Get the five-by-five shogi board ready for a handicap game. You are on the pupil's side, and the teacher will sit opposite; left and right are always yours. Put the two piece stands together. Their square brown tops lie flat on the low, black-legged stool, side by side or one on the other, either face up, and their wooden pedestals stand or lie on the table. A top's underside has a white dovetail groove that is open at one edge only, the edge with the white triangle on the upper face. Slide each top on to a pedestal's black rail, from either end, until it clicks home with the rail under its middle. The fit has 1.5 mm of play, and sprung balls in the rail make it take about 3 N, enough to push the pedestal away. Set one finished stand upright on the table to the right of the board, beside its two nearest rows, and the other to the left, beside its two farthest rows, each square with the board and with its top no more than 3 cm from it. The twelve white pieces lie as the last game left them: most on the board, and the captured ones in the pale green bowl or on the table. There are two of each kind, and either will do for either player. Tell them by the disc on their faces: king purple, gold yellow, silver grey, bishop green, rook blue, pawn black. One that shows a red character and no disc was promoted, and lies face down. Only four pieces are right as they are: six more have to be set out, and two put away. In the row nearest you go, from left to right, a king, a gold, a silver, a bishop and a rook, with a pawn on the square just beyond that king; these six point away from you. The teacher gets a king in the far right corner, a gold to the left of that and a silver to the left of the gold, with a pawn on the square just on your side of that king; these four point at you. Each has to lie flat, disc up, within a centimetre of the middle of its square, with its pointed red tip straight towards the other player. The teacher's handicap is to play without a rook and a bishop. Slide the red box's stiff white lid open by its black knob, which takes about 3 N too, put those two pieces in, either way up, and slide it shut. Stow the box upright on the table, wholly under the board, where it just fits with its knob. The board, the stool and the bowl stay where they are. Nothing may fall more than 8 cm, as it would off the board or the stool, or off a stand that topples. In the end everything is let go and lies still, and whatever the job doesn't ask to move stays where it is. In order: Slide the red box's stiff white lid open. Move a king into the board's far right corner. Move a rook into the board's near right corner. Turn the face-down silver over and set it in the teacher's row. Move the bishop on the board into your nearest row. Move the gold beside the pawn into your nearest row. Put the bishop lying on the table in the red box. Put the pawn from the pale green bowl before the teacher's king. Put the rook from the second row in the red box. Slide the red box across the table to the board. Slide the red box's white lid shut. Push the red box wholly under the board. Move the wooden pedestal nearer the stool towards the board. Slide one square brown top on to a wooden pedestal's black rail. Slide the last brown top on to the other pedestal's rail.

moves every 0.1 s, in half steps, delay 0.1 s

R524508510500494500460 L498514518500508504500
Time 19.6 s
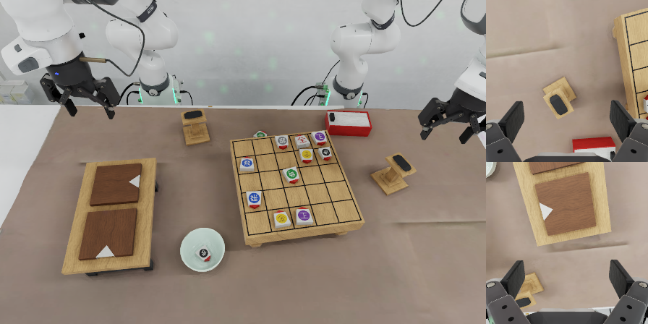C554 R421636381501600498401501511088e418584500 L621641369498600494401499513087e621588492

R548518520500488500460 L496526534500518508500
R572526530500480500460 L494538552498526512500
R586532538498476500460 L492542566496530518500
R590530544496474500460 L492542576496530520500
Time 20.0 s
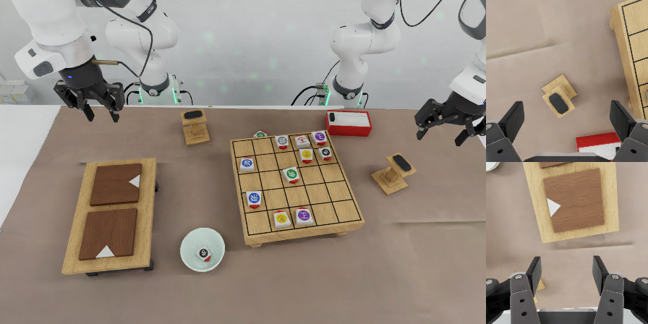C554 R428638382501600500400501506052e418584501 L621645372495600496402496522087e621587494

R562520538496480500461 L494528564494522516500
R560518542496480500471 L492530564494522514500
R562520542496478500486 L488532564494524516500
R574526544496474498500 L486540568494528518500
